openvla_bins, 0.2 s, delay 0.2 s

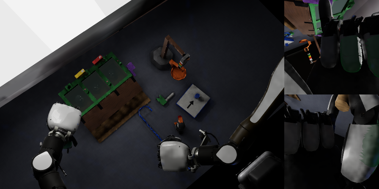R 110 200 1148, -1 40 92, 100 5 -1, 20, tips 30 96 68, 32 50 73, 19 75 5, 35 73 -7, 50 72 -24. L -241 112 1128, 34 24 91, 8 -97 22, 64, tips 37 -123 67, 38 -34 71, 19 -76 8, 34 -74 -5, 46 -74 -24. Camera 1218, 0 -22 -97

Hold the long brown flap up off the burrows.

126 125 128 128 128 128 0 128 128 128 128 128 128 128 128 128 128 128 128 128 128 128 128 128 128 128 128 128 187 128 128 128 128 128 128 128 128 128 128 128 128 128 128 128
